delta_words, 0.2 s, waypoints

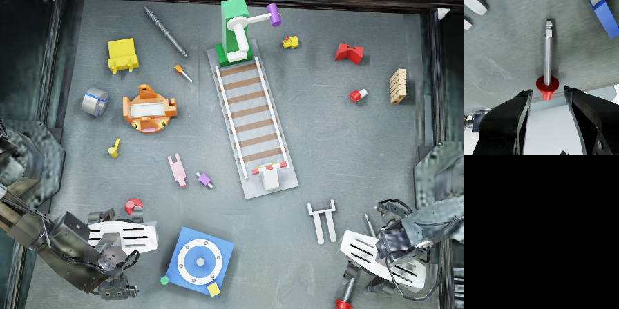R 240 887 -29, -18 92 -35, 90 1 -44, 33. L -203 880 109, -2 87 50, 100 -1 4, 40. Camera 948, 1 97 25, 100 -1 0

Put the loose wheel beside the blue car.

R right 0 tipaway 0 close 1 L left 2 down 22 away 12 ccw 1 open 1
